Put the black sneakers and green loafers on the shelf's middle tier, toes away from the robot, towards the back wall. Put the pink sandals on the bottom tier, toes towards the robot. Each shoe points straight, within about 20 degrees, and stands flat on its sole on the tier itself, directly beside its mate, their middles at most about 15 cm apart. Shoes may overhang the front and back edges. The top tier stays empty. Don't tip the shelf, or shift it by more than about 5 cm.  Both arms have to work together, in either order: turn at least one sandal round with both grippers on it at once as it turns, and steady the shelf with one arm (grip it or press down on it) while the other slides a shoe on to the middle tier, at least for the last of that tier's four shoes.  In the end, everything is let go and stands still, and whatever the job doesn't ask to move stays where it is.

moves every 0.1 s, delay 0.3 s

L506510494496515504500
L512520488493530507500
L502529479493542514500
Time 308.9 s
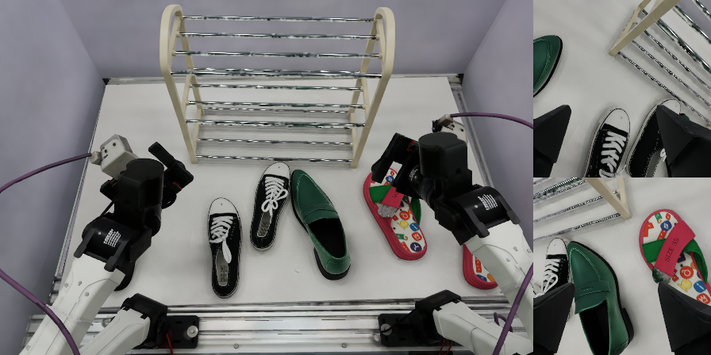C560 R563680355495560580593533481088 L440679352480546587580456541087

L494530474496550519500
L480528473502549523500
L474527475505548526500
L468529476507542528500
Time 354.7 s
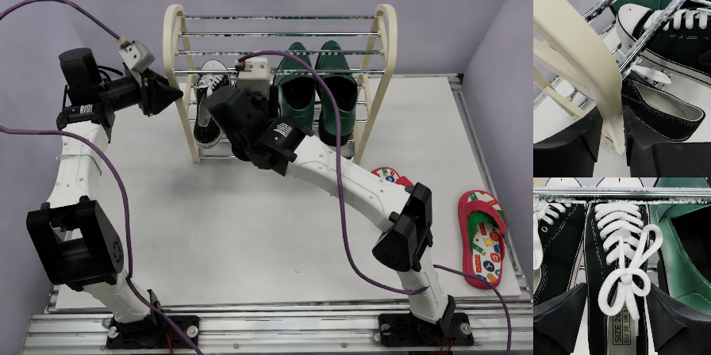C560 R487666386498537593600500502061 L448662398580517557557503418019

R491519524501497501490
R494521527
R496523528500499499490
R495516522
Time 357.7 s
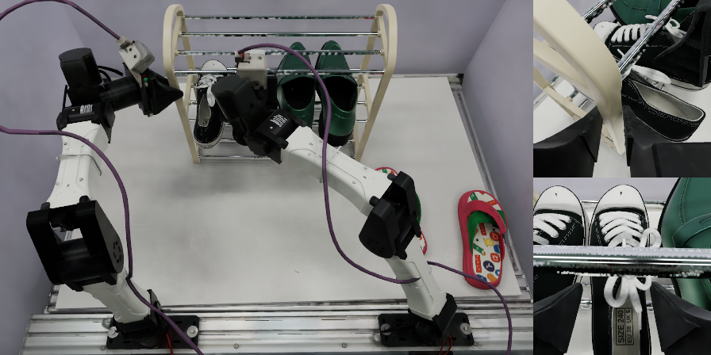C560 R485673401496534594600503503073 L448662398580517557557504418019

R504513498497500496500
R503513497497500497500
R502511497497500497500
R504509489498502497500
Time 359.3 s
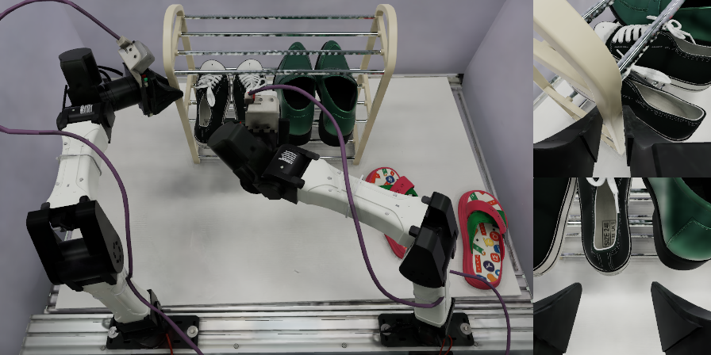C560 R490675372498543590600502501074 L448662398580517557557504418019

R575527486475524522500
R572528487475525520500
R570530486475525518500
R569530487475525516500
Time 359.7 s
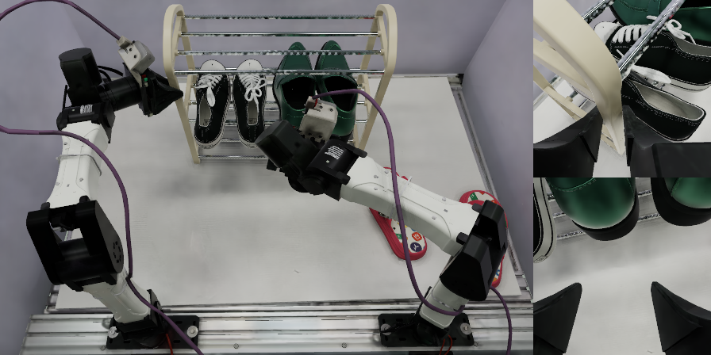C560 R516683365506563578596517478074 L448662398580517557557504418019

R570530488474525514500
R571529490474525511500
R571528491474525509500
R566528492476523507500
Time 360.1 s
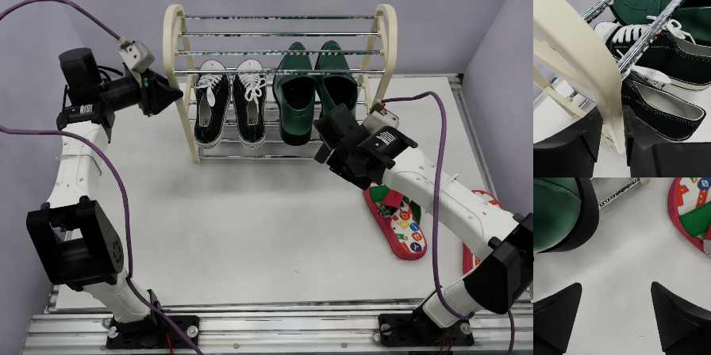C560 R541690364516579559582523447074 L448662398580517557557504418019

R561530494477521505500
R545527496481516504500
R533521499486512503500
R514509500492505503500
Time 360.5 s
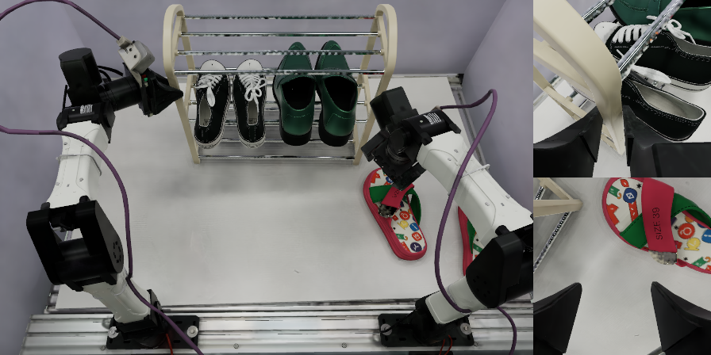C560 R564695365524589539563517424074 L448662398580517557557504418019

R503502501496502503500
R497498502498499503500
R496498502498499503500
R496498502498499503500
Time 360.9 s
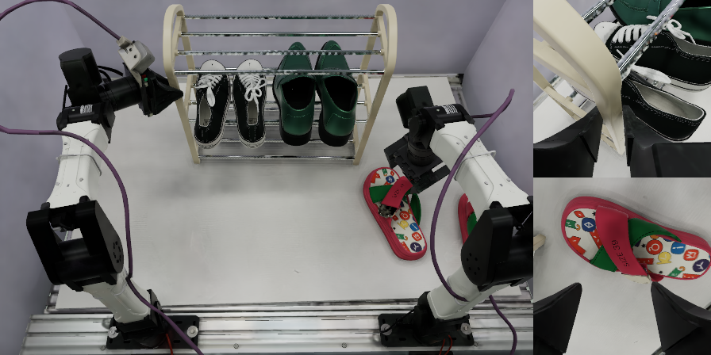C560 R578704364529594520548504412074 L448662398580517557557504418019

R496498502498499503500
R497500502498499502500
R499501500
hold
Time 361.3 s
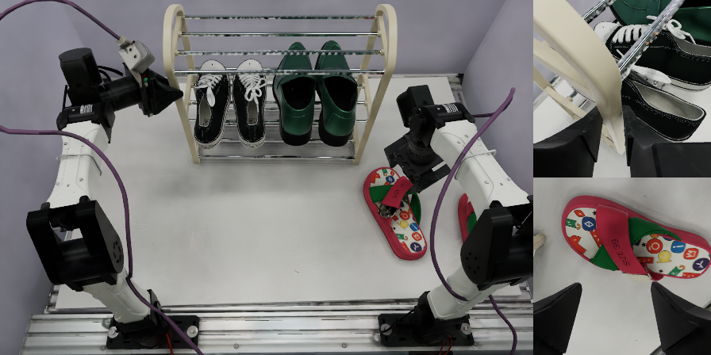C560 R578703364528594519548504412074 L448662398580517557557504418019

hold
hold
hold
hold
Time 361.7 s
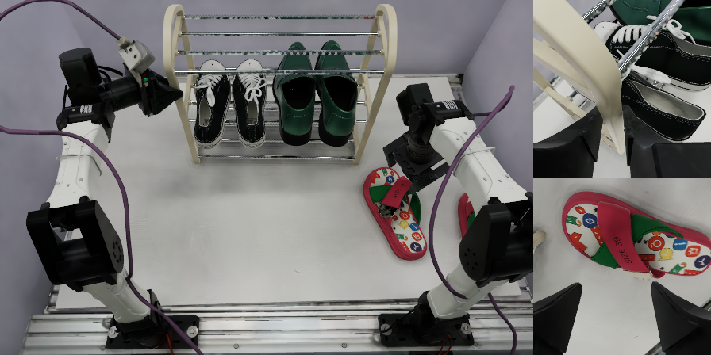C560 R577703364526595518548503412074 L448662398580517557557504418019

R503511505502502499514
R505523510503505498514
R505538510502505498511
R505551507500505498500
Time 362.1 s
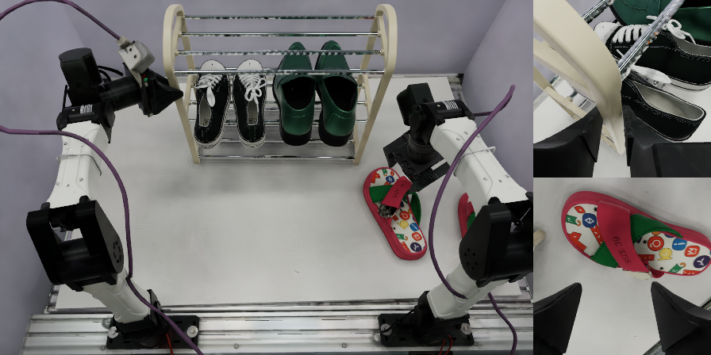C560 R577703364526595518548503413075 L448662398580517557557504418019

R504550505500504498500
R504542505502504498500
R503532504503503498500
R504527502503503498500
